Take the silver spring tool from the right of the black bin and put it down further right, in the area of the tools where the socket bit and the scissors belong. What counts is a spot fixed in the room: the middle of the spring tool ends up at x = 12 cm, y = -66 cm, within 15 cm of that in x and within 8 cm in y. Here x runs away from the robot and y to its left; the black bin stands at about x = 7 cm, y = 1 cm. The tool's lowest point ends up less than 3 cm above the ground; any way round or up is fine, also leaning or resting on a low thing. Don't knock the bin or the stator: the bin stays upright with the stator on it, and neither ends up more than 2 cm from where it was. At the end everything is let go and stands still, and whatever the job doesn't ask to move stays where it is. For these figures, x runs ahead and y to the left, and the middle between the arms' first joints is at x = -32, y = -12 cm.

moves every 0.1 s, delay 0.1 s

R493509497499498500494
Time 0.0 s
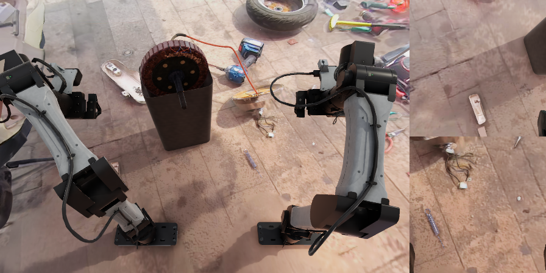C557 R575640362500589546600501498098 L409639362502588548600498500098

R486519494498496500494
R475536488498492499484
R465542485499489498487
R462546486501488498481
R463546491502488498487
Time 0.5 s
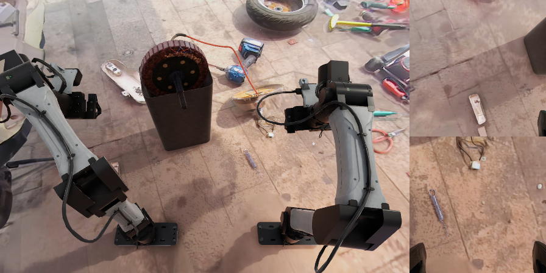C557 R564657355494593537599502511075 L409639362502588548600498500098

R466549496502489498481
R466550498503489499487
R467551502503490499481
R468551505503490500487
R474544511504491500493
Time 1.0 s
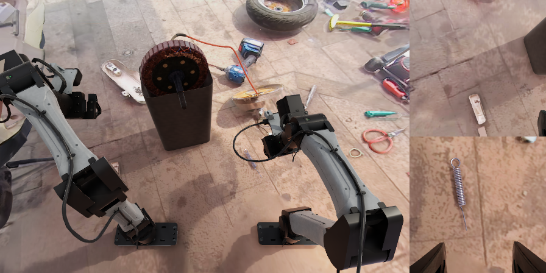C557 R549684349490595528595501532044 L409639362502588548600498500098

R480539516504493500500
R487526517505495500500
R491516516505496501500
R494505513505497501500
R496501509504498501500
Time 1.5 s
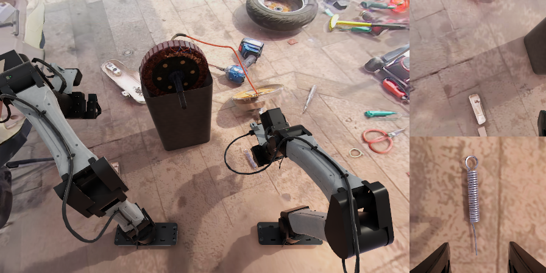C557 R545694352488595529593500536044 L409639362502588548600498500098

R497501504
R498501502
hold
hold
hold
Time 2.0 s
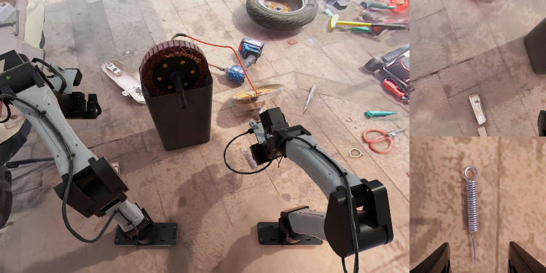C557 R545694354488594531593500537044 L409639362502588548600498500098

hold
R497511502
R495520505
R492534509
R489540514501499500500
R489535517
R491527520505500501500
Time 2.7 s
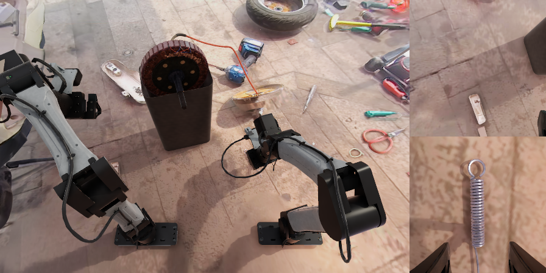C557 R543708354488596525592501540044 L409639362502588548600498500098

R493515520506501502500
R494510517505501502500
R496506511504501501500
R497504507
R499502504
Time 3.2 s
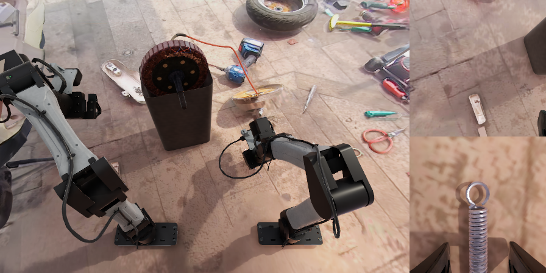C557 R541713359487595530592500540044 L409639362502588548600498500098

R500501502
hold
hold
hold
R501501500500502500460
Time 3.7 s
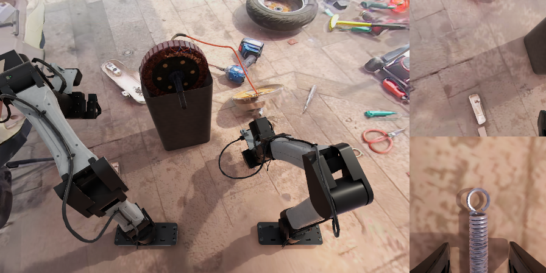C557 R541714359487594531592500540033 L409639362502588548600498500098

R501501500500502500460
R500501500500501500477
R500501500500501500487
R500501500499501500487
R500501500499501500487
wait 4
R502493500
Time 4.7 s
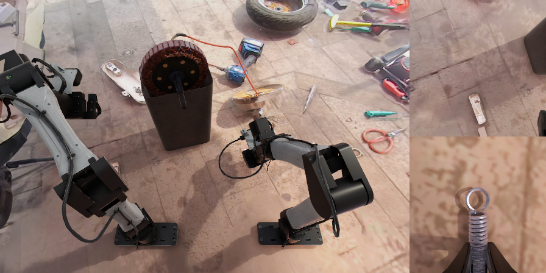C557 R541714359487594531592500539013 L409639362502588548600498500098

R503485501
R512474505
R519463510
R534456519503503501490
R544455522503505501490
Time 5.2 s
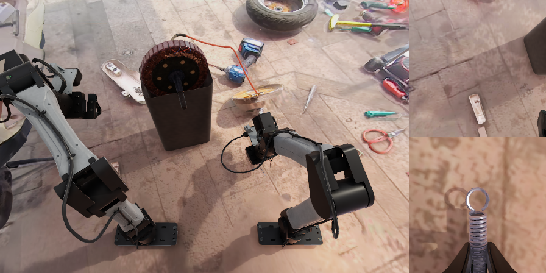C557 R547707362490595530594499535013 L409639362502588548600498500098

R551462523502506501490
R553468522500506501490
R553476522500505501490
R553482523499504501490
R553487523499504502490
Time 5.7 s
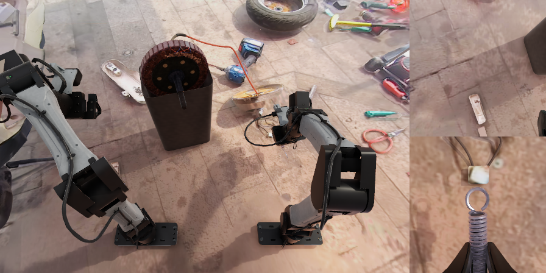C557 R574696374496595532599498517013 L409639362502588548600498500098

R553487525500504502490
R553488527501505502490
R553490527502505502490
R554492527502506502490
R555494527502506502490
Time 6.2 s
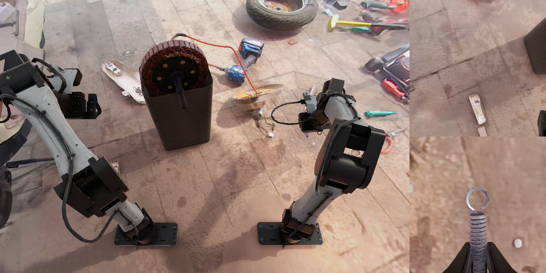C557 R599696385500595532600499503013 L409639362502588548600498500098

R555497528502506501490
R555499528502507501490
R554502527501507502490
R555505527501508502490
R554510526501508502490
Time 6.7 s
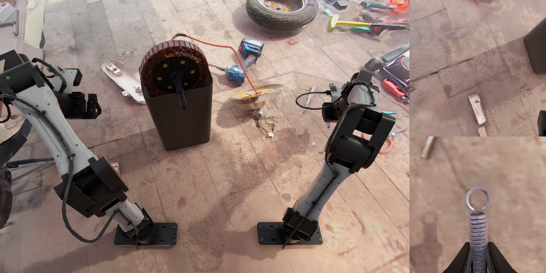C557 R624700398505595532599498489013 L409639362502588548600498500098

R553514524501508502490
R544518519501506502490
R537520515501504502490
R524519509
R516517508
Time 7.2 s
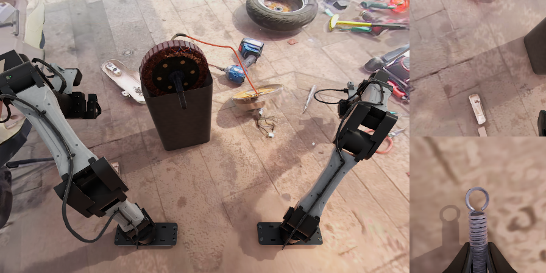C557 R640710404507595531598499482013 L409639362502588548600498500098

R508512505
R505507505
R505501505503499500490
R504501504
R503501503
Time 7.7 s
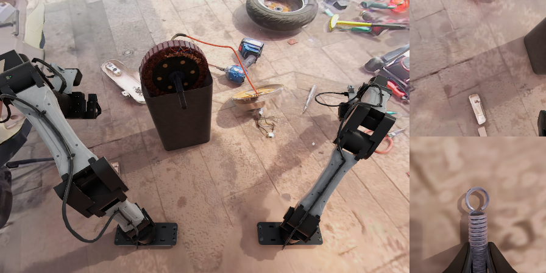C557 R642714405507595531598499481013 L409639362502588548600498500098

R503501502
R503501501
R502501501
R502501501
R502501501
R502501501
R502501501
R502501501
R502501501
hold
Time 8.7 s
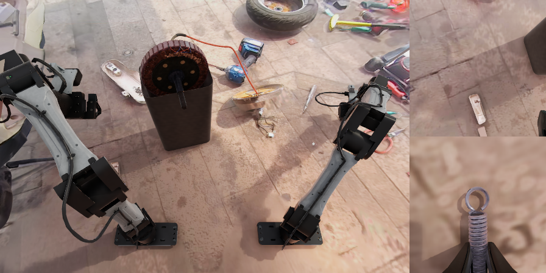C557 R642714406506595532598500481013 L409639362502588548600498500098

hold
hold
hold
R500501499500499501531
R500501499500499501531
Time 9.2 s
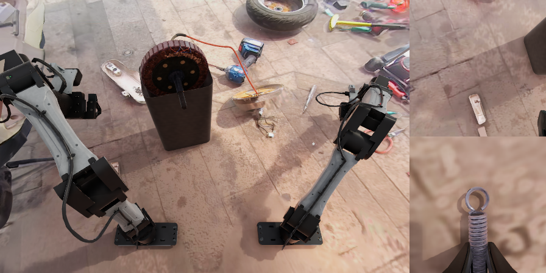C557 R642714406506594532598500482031 L409639362502588548600498500098

R500500499500500501524
hold
hold
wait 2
R500489498
R499478497
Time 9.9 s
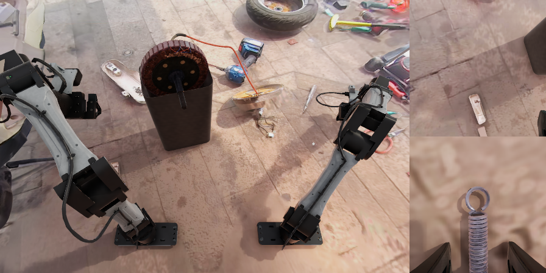C557 R642714406505594532598501482043 L409639362502588548600498500098

R498456490
R497438484
R495432479
R495425479503499498500
R495437486504499497500
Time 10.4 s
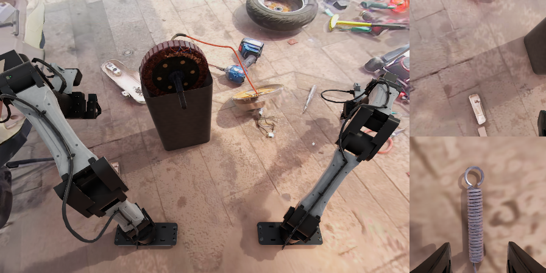C557 R642701400504595530598502481043 L409639362502588548600498500098

R495455493504499497500
R495472497503498498500
R495479498
R495480499
R496479500502499498500
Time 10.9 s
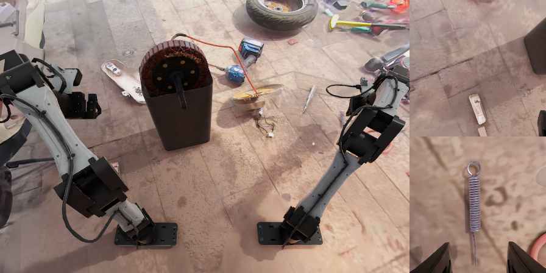C557 R642697398504595530598502481043 L409639362502588548600498500098

R497479500503499498500
R497479500503499498500
R497479501503499498500
R497479501503499498500
R497479501503499498500
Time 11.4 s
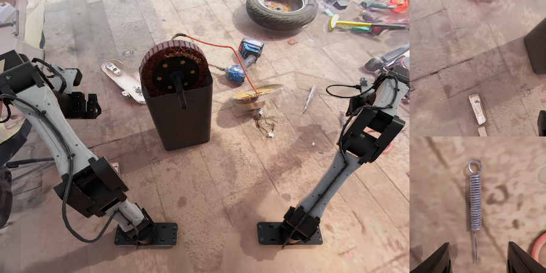C557 R642697398504596529598502482043 L409639362502588548600498500098

R498479502503499498500
R498479502504499498500
R498480502504499498500
R498482501503500498500
R498483501503500498500
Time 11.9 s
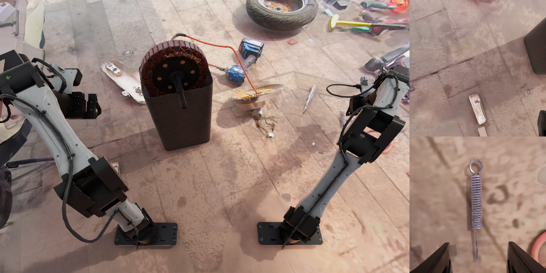C557 R642696398504595530598502482043 L409639362502588548600498500098

R498483501503500498500
R498482501503500498500
R498482501503500498500
R498482501503500498500
R498483501503500498500
R498483501503500498500
R499484501503500498500
R498487501
R498488501
R498488501
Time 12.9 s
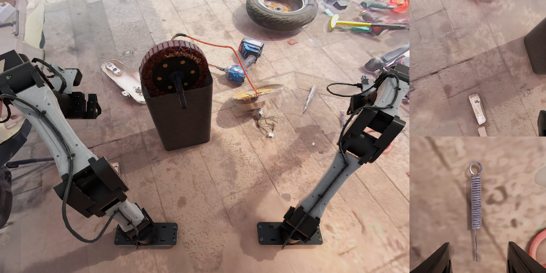C557 R642695398504595531598502482043 L409639362502588548600498500098

R499488500
R499488500
R498488501
R498488501
R498488501
R498488501
R498488501
R499490500
R499494499
hold
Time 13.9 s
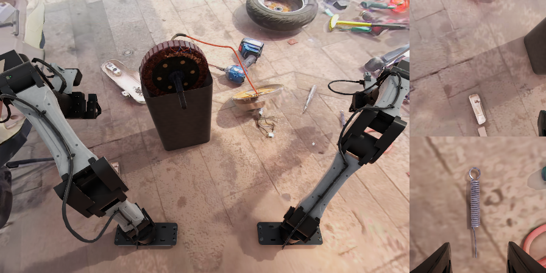C557 R642690399506594533598500482043 L409639362502588548600498500098

done
